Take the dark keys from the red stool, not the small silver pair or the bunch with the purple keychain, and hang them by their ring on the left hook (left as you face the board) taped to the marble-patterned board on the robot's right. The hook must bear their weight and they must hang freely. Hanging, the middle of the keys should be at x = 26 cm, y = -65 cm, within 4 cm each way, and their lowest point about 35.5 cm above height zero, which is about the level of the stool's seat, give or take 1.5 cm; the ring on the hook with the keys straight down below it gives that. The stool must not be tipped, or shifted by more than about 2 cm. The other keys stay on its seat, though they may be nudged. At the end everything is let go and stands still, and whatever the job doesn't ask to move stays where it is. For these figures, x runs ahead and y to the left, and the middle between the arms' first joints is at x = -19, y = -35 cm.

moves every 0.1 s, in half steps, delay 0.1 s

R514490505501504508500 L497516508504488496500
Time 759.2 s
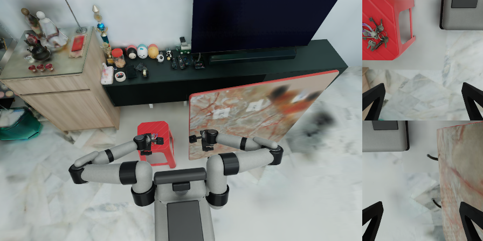C559 R537784370500600500492500600089e596696323 L444783363499600503511503401089e396696302

R529478513504508519500 L493534513509474493500
R543472516508510523500 L491550513509466491492
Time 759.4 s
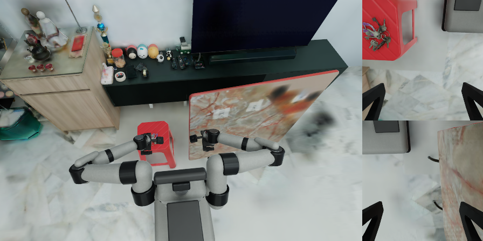C559 R539782372494600501494498600089e598693319 L444785365501600507519507402089e396699303

R545476509506512523500 L487558511507464491492
R543476508504512521500 L485558513507464491491e499542510
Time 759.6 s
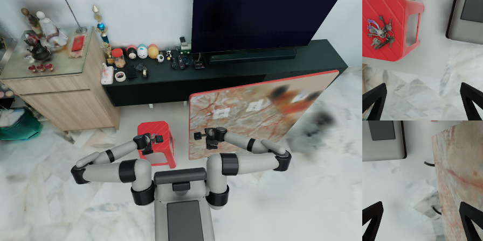C559 R542779372485599503498497600089e599688313 L443790368504599512531510405081e395704304

R545474515506512521500 L487558513507464491495e501540508
R548474519506512521500 L488552519511464491492
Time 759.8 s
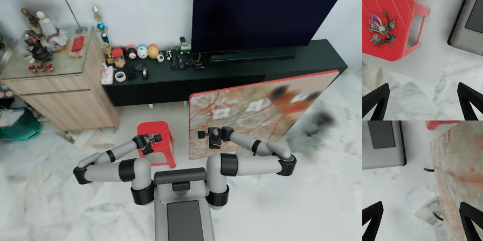C559 R545776373477597505501495600089e600684307 L442795369505599515544511411076e395708304

R548472519506512521500 L492554517511464489495
R546470519508512523500 L491560511509464489493
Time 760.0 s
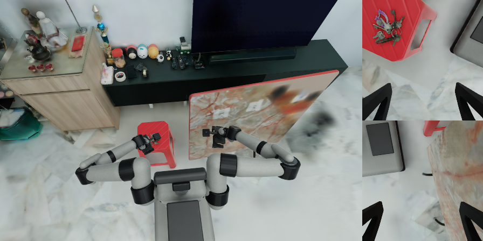C559 R549774374469595507505494600089e599680303 L441799372507597521555514418071e395714304

R546470519508514523500 L491560511509464489495
R548472519506514521500 L493556513509464489492
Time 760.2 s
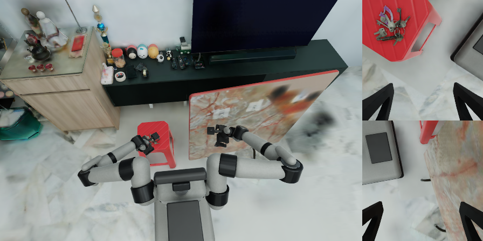C559 R554771376461592511510493599089e599677300 L440805374507596526566515426066e395720304

R547472517506512521500 L490556515509464489495
R545470517506512523500 L490558515509464489492
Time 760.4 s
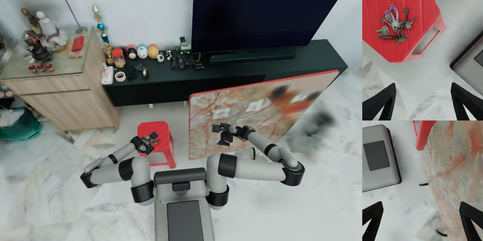C559 R558768378455588515515491598089e598676298 L439810377507595531576515436061e396725303

R545470515506512523500 L490556515509464489495
R543474510504510522500 L493556513509464489493
